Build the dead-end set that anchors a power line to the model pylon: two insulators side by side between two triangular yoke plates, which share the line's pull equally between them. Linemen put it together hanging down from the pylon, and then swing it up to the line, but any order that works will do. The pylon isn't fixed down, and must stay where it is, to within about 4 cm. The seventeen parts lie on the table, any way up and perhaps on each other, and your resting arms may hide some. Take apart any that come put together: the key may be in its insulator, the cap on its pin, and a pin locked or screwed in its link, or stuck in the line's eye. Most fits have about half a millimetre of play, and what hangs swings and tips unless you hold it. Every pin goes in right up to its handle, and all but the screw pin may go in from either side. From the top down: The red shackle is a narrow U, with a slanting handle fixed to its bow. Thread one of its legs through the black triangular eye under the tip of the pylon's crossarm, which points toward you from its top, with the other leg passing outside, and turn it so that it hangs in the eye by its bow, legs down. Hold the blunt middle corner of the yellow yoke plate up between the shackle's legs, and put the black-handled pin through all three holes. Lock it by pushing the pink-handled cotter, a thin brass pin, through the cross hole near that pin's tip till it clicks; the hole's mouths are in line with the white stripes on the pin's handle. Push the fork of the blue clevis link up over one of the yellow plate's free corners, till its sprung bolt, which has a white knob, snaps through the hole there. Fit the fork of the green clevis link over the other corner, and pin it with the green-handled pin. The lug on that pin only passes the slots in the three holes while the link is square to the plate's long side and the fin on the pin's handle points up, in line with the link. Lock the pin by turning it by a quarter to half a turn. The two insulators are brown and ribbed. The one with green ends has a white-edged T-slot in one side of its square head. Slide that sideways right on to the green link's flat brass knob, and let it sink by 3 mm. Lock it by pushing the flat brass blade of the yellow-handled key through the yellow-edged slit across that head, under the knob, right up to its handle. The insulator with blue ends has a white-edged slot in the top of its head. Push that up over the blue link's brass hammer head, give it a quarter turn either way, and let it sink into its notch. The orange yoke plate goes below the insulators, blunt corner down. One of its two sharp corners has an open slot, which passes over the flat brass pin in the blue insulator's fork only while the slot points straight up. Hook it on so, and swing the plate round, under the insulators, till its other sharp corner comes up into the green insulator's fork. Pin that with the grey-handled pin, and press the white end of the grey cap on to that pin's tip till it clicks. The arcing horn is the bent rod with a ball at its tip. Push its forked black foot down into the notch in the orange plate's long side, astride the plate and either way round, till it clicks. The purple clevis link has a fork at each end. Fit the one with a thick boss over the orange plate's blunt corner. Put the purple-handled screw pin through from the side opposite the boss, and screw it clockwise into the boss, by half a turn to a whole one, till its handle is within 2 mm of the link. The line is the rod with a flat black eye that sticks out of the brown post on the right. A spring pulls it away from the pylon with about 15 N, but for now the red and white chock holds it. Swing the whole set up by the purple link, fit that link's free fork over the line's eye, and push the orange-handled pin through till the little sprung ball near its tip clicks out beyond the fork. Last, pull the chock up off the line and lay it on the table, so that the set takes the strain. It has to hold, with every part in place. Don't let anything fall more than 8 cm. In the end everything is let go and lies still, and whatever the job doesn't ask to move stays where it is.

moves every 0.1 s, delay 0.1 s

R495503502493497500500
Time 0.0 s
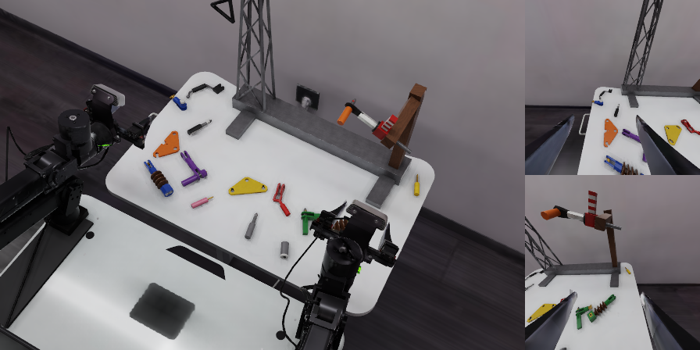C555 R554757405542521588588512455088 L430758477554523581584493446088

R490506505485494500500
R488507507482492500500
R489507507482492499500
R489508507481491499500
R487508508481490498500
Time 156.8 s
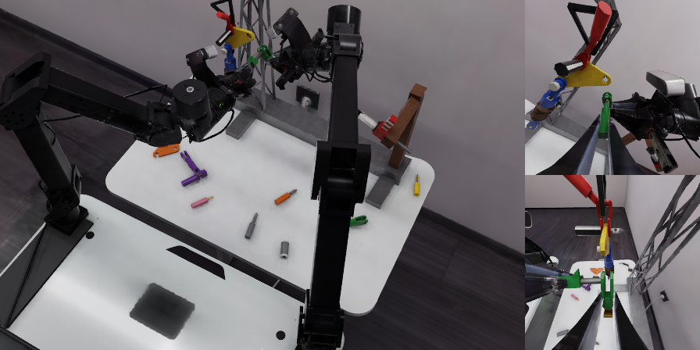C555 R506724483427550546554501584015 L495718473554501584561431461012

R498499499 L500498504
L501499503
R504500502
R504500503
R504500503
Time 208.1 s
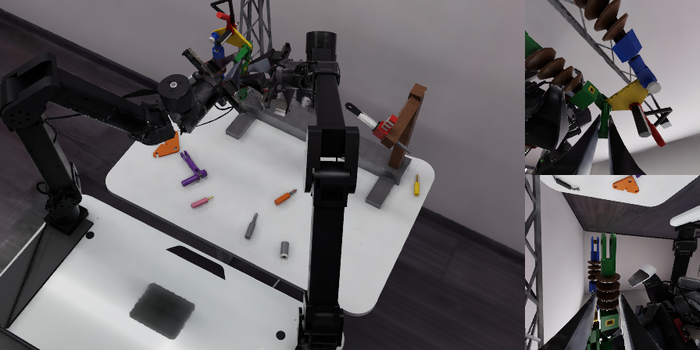C555 R487736482408527528471502404030 L489718483557488581432437538012

R500500500504498506490
R501495500503499504490
R501494499
R501495499
R501494499
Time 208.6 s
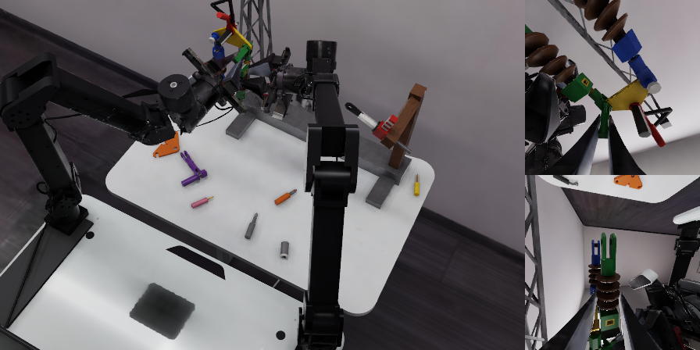C555 R487738483407522529471503404030 L489718483557488581432437538012

R501494498
R500495499
R500496499
R500497499
R500497500
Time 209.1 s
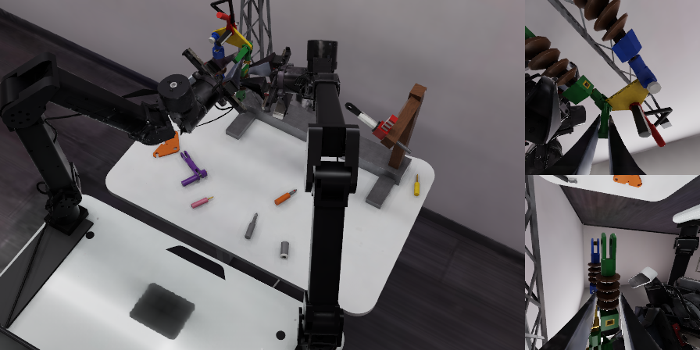C555 R487737483406521528472503404030 L489718483557488581432437538012

hold
hold
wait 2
R501500498498499498490
R502499497496499496490
R502501497496499497490
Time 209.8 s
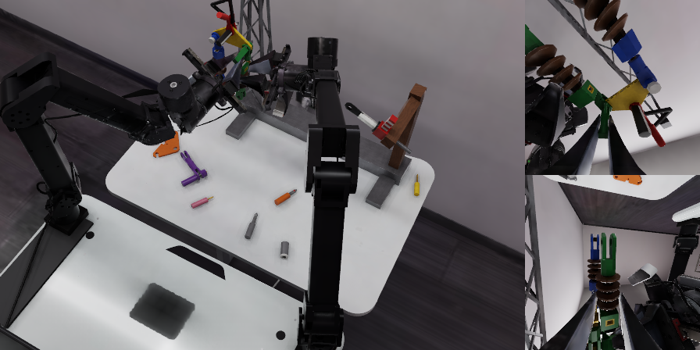C555 R488734482406522527473504404030 L489718483557488581432438538012

R501508499497500498490
R500510501
R500508502
R500508502
R500508502
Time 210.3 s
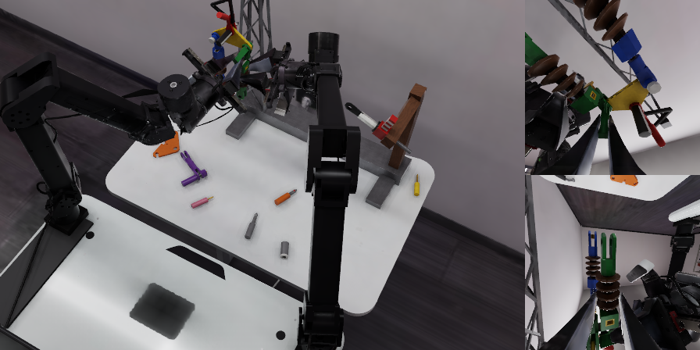C555 R488734482406523526474502404030 L489718483557488581432438538012

R500506501
R500504500
R500503500
hold
hold
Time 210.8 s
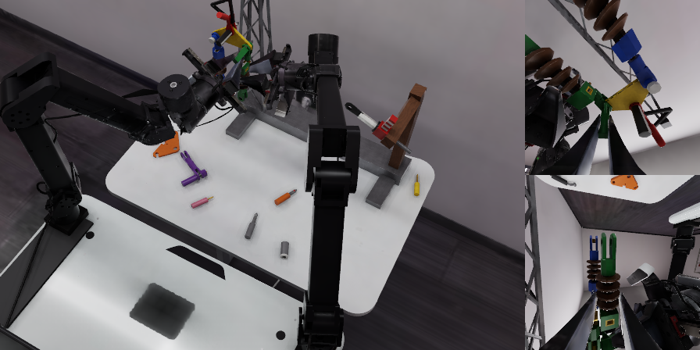C555 R488736482407524526473502404030 L489718483557488581432438538012

hold
hold
R500502500499500499490
R501503500
R501502500
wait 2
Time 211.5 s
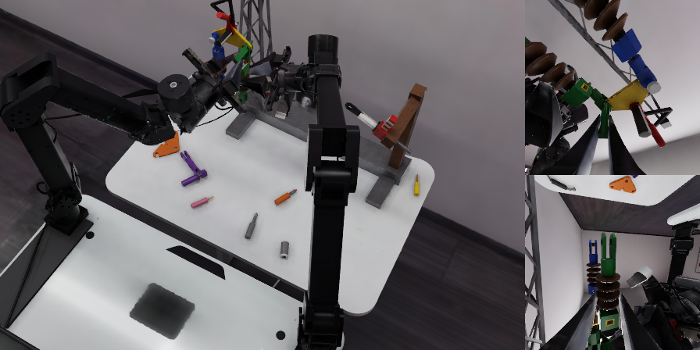C555 R488737482407525526473500404030 L489718483557488581432438538012

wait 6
R500498501
R500497501
R501498502
R502500503
R502501504
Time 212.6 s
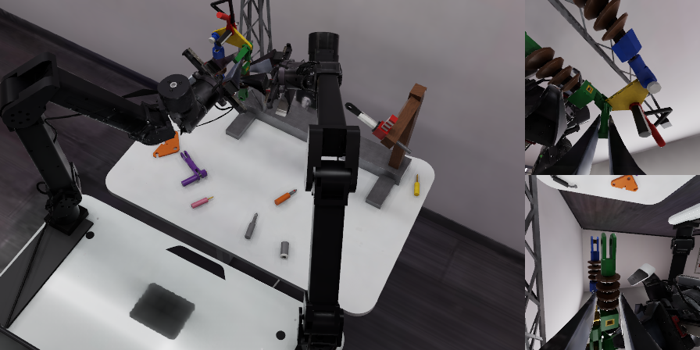C555 R488736483407525526473501404030 L489718483557488581432438538012

R502501503
R502500503
R503500504
R503500505
R504500505
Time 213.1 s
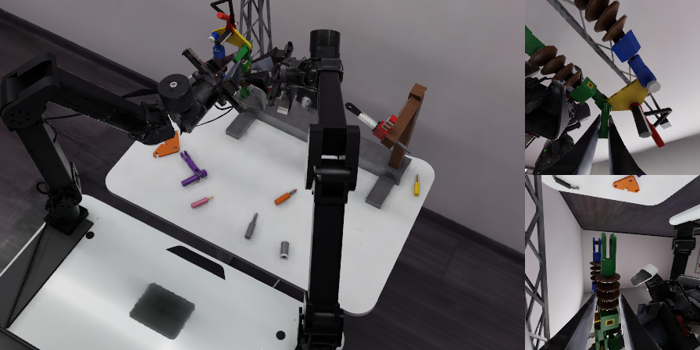C555 R489736484407525526474501404030 L489718483557488581432437538012

R505500507500501499490
R506499508
R506500506
R506500505 L501500498
R506500505501502499490 L502501498
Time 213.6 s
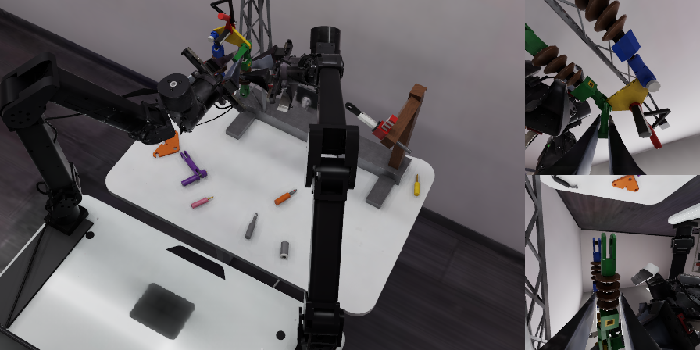C555 R489736485406525524475500403030 L489718483556488582431438538012

R505500505 L502501498
R505500504501503499490 L501500498
R505500504501503498490
R505500504501503498490
R504500504501502498490
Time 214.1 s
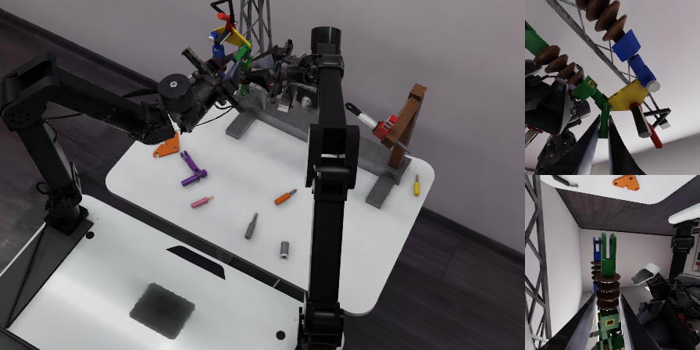C555 R489736486406525524475500403030 L489718483556488582432438538012

R504500504
R504500503
R503501503
R503501503
R503501503
R503501503
R503501503
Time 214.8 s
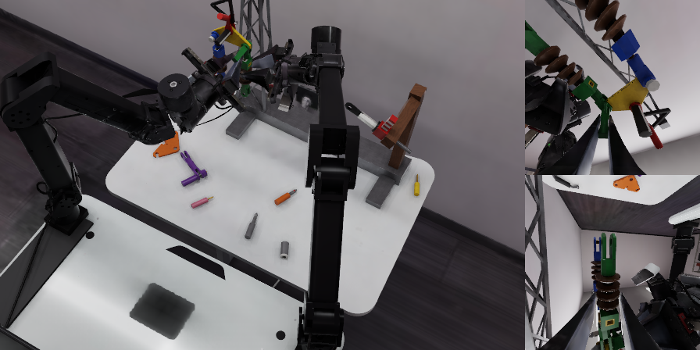C555 R489736486406525524475500403030 L489718483556488582431438538012

R503501503
R503501502
R502501502
R502501502
R502501502
R502501502
R502501502
R502501502
R502501501
R502501501
R501501501
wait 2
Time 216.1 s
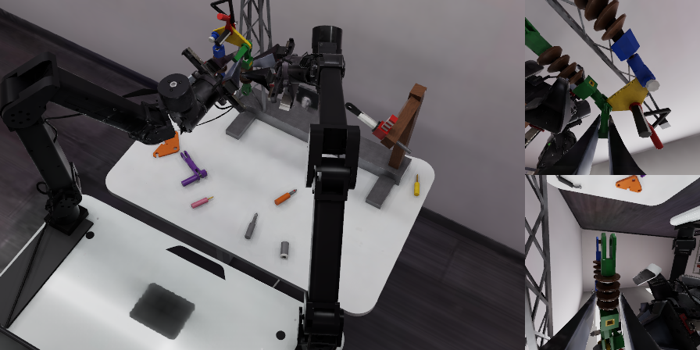C555 R490736486407525525474502403030 L489718483556488582431438538012

hold
R501501502502501501490
R501500504504501502490
R500500505506500503490
R498499504506499503490
R500499503502500499490
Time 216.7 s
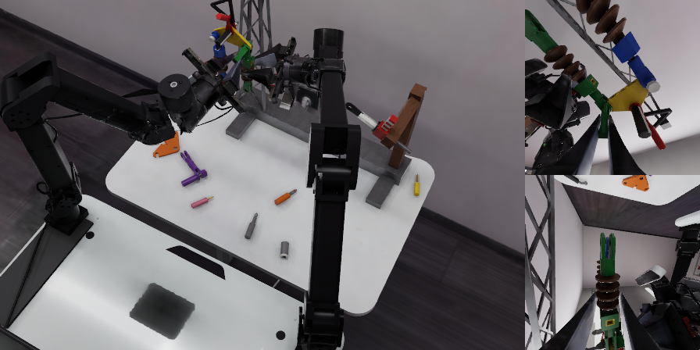C555 R491736488406522528473507404030 L489719483557488582432437538012

R502499502498501495490
R503500500496502492490
R503503500495502490490 L501501499
R500503500499500497490 L501502499
R498503501502499504490 L501502498
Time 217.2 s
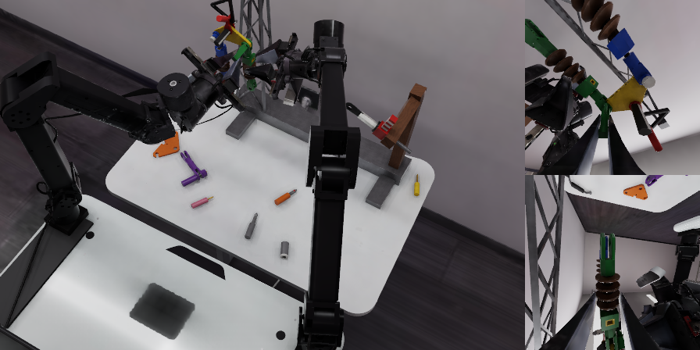C555 R492735488409531528472507404030 L489718484556487582431438537012

R497502501503498505490 L501502498
R498499501502499503490 L501499498
L502498498
L502499497
L502499497
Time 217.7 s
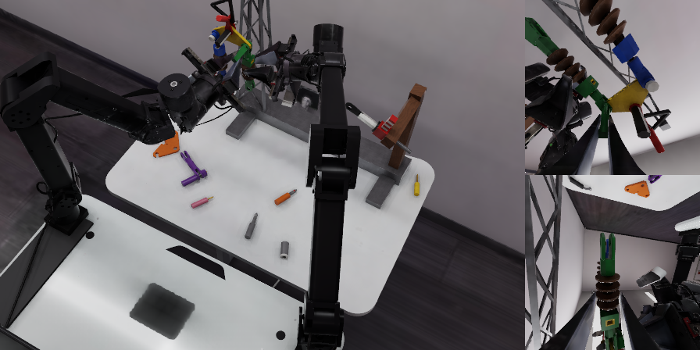C555 R491736489408527528473508404030 L489719484556488582432437537012

L501498497
L502498497
L502499497
L501498497
L502498497
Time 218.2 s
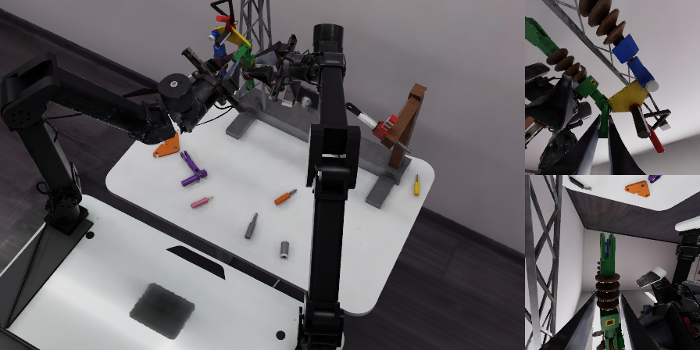C555 R491736489408527528473508404030 L489719484556488582432437537012

L502499497
L502499497
L502498497
L501498497
L502499497
L502499497
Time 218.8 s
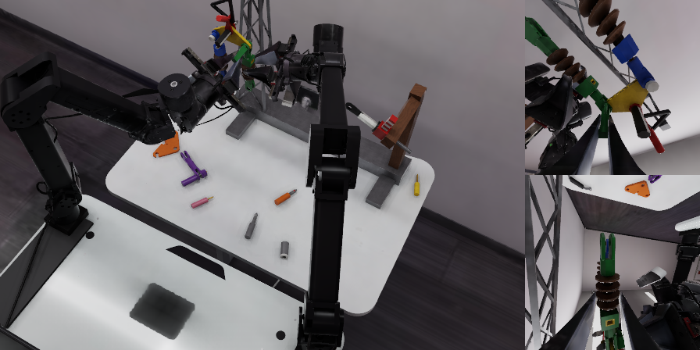C555 R491736489408527528473508404030 L489719484556488582432437537012

L502498497
L502498497
L502499497
L502498497
L502498497
L502499497
L502499497
L502498497
L502498497
L502499497
L502498497
L501498497
L502498497
L502499497
L502499497
L502498497
L502498497
R500501500 L501498497
R500502500 L502499497
R500503500 L502499497
R500504500 L502498497
R500504499 L501498497
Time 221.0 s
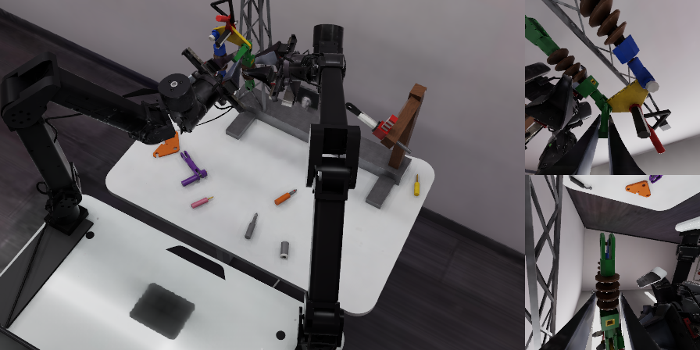C555 R491736489408527528473509404030 L489719484556489582432437537012

R500503499 L502498497
R500503499 L502497497
R500503499 L501497498
R500502499 L501497498
R500503500 L501497498
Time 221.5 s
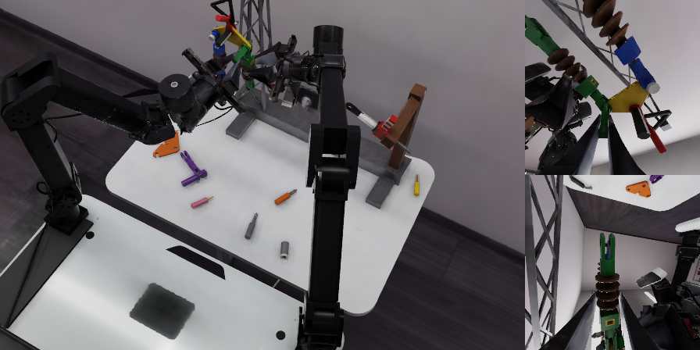C555 R491737489408526529473509404030 L489719484556489582432437537012

R500503500 L501497498
R500502499 L501497498
R500502499 L501498498
R500503499 L501497498
R500503499 L501497498
R500503500 L501497498
R500503500 L501497498
R500502500 L501498498
R501502501 L501498498
R500503500 L501497498
R499504499 L501498498
R499505498 L501499498
R498505498 L501498498
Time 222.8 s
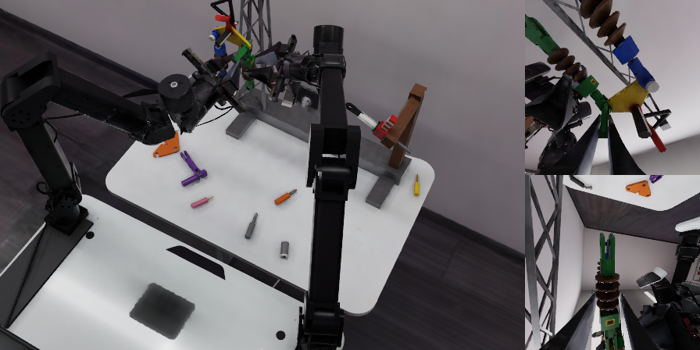C555 R491737488408526529473509404030 L489719483556489582432437538012

R498505498 L501498499
R498505498 L501498499
R498504498 L501498499
R498504498 L501498499
R498503499
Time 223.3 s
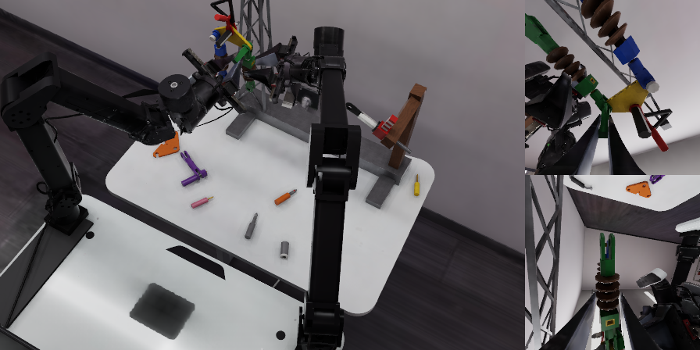C555 R491737488408526529473509404030 L489719483556489582432437538012

R498503499
R498503499
R498503499
R498503499
R498502499
R498502499
R498502499
R498502499
R498502499
R499502499
R499501500
R499501500
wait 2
L500499500500500499515
L500499500500500499515
L499500501500499500512
R496493494500496504490 L491505511499493502500
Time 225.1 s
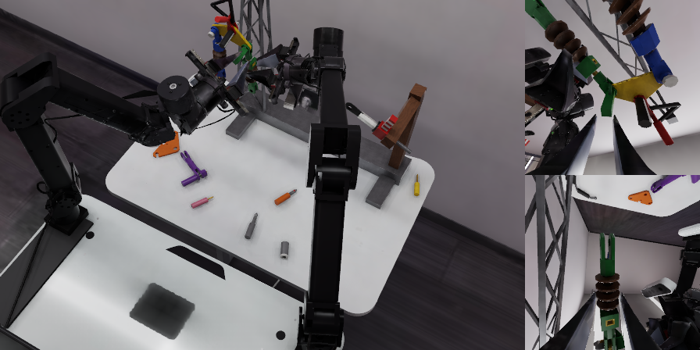C555 R492740490410530532469509405030 L492717480561486578433438542025

R496493494500496504490 L491506511499493502500
R497494495501496503490 L495505507499495502500
R497495497501497502490 L497504504500497502500
R498496495499498502490 L495507501
R499497494497499502490 L493508499
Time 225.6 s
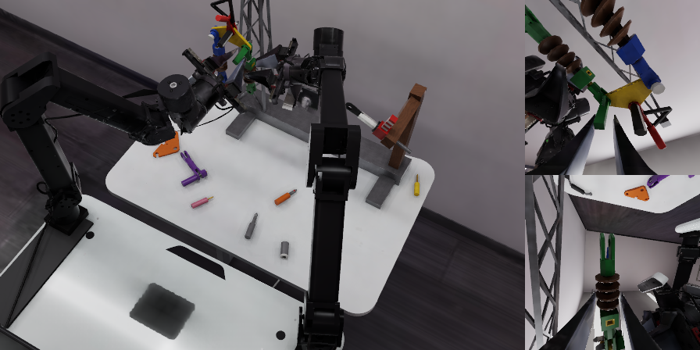C555 R491738488408528529472507404030 L489719482557487581432437538025

R499499494495499502490 L492507499
R499498495495500501490 L493504499
R499498495496500501490 L493503499
R500498495496500501490 L493504498
R500498494496500501490 L492503498
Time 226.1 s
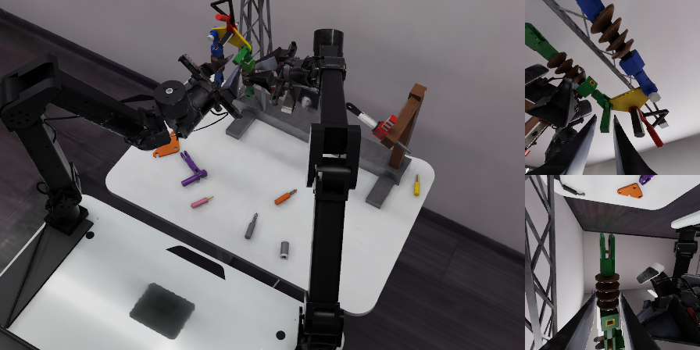C555 R491739487407527526473501404030 L487722482557488581433437538025

R500498495496500500490 L494501499
R500498497 L497499500
R500498499
hold
hold
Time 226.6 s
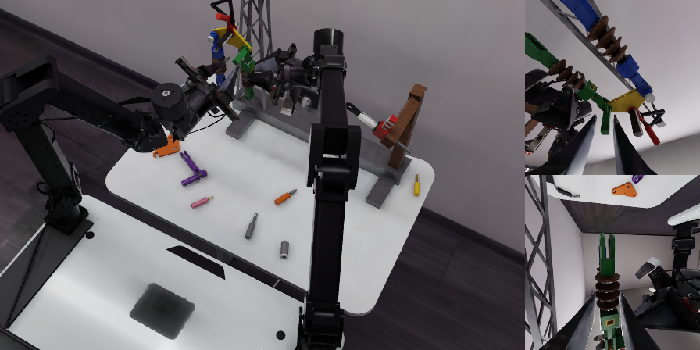C555 R491738485407527525473496404030 L485723481557488581432437538025

hold
hold
hold
hold
hold
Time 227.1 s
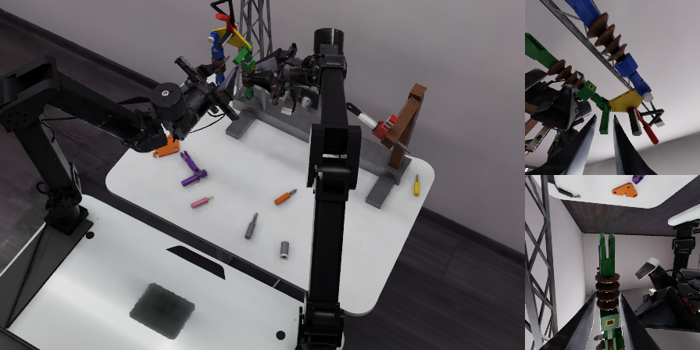C555 R491738486407528525473497404030 L485722481557487581432437538025

hold
hold
R500500500500500500515
R500500500501500500515
R500500500500500500513
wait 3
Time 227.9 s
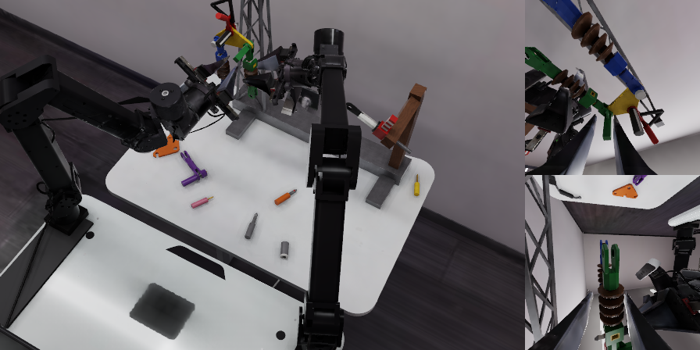C555 R491738486408528526472497404043 L485722481557487581432437538025

hold
R509497496 L501503500504499507505
R518494494 L502506500508498514505
R524492492 L502508500511497518500
R525492491 L502510500512497520500
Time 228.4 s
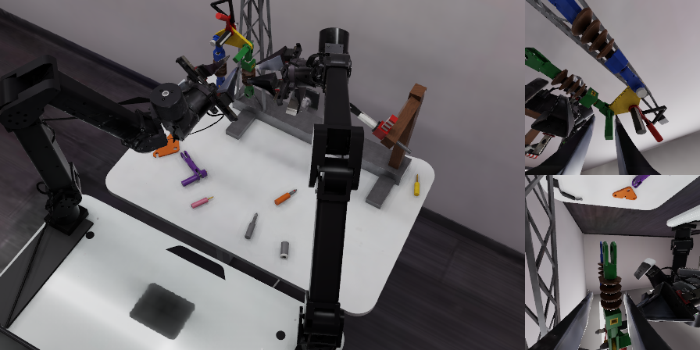C555 R495737485408528526472497404043 L485723481557488581438429533029

R523490495507500499500 L502509501512496520500
R520486499515500496500 L502509501512496520500
R521480503521501493500 L503509500512497520500
R522475503523502492500 L503508499512497520500
R524476504523503491500 L503509499512497520500
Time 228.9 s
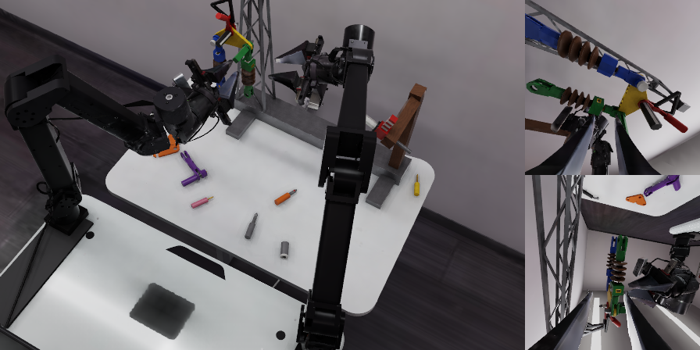C555 R506732484410528532471515405043 L486727481557490582461409515029

R525479504523504490500 L502510499512497521500
R526481504522504489500 L502509499512497521500
R527481504522504489500 L502509499512497521500
R528481503521505488484 L502509500512497521500
R529482502521505488484 L502510500512498520500
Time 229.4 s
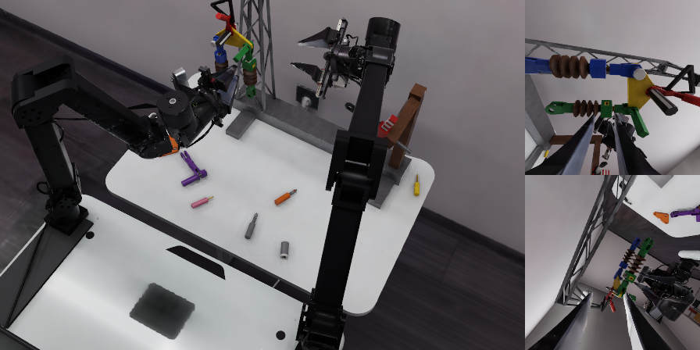C555 R518724486416528547471549418041 L487731481556492582491400497029

R530483501521505487490 L502510499512498520500
R530484501521505486500 L502510499512498521500
R531486501520506485500 L502509499512497521500
R532486501520506485500 L502509499512497521500
R534487500519506484500 L502509499511497521500
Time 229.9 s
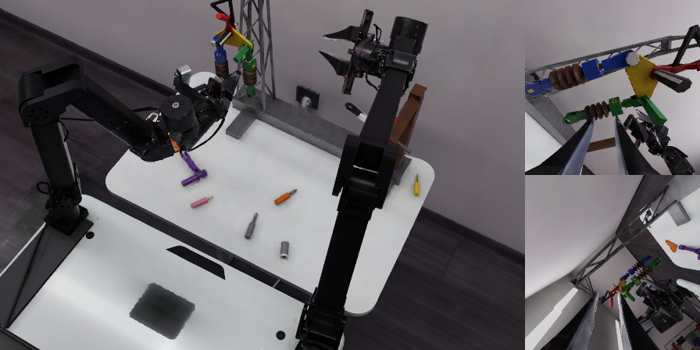C555 R534719486427528563478577441028 L488735481556495583525406477029

R534488499518507483500 L502509499511498520500
R535490498518507483500 L502510499512498521500
R536490498517507482500 L502509499512498521500
R537493497516507481500 L501509499512498521500
R538494496516508481500 L501509499511498521500
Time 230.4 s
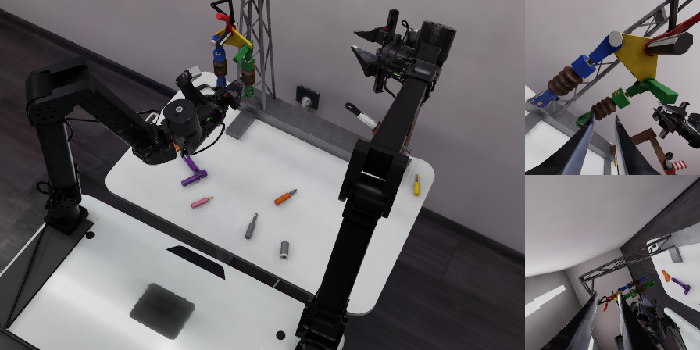C555 R548716486439527575493592461028 L489738481555497583549421464029

R539496495515508480500 L501510499511498521500
R540497494514508479500 L501510498512498521500
R540500493513508479500 L501510498512498521500
R540502492512508479500 L501509499511498520500
R526500495508506485500 L501507499507499514500
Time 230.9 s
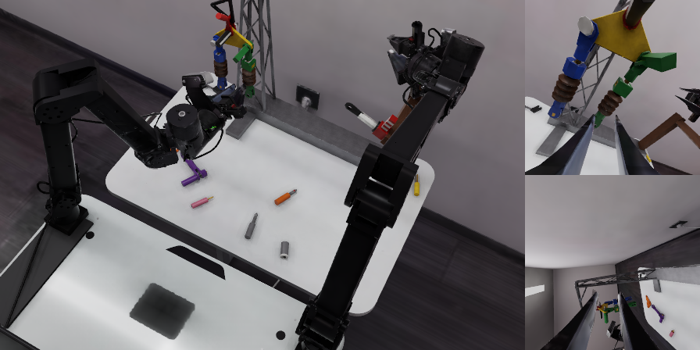C555 R567718483457527586516596478028 L489742481554499584571447454029

R525501494507506485500 L501507499507499513500
R529503492508506483500 L501508499508499515500
R526503493506506486500 L501507499507499513500
R529505492505507485500 L500506499507499514500
R528508491505506483500 L500507498508499515500
